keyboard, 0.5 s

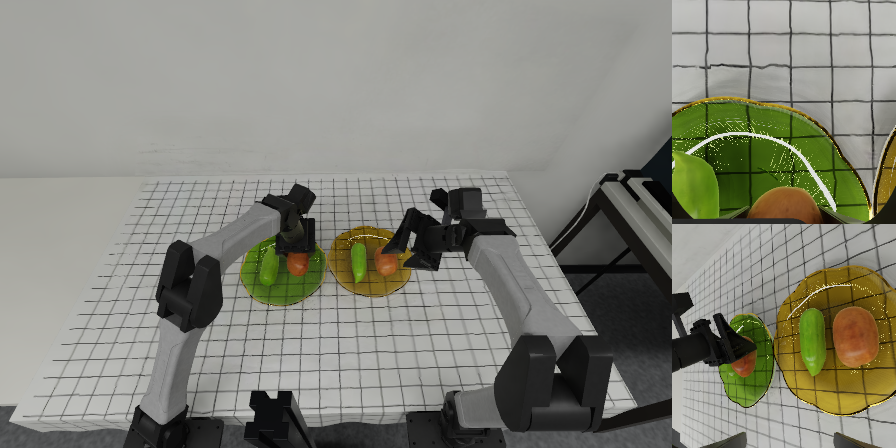R 142 616 419, -56 68 47, 76 65 -4, 74. L -109 754 518, 4 93 37, 100 -5 2, 55. Camera 810, 0 76 65, 100 0 0

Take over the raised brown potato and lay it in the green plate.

R> x1 L> d1 f1 w1 z17
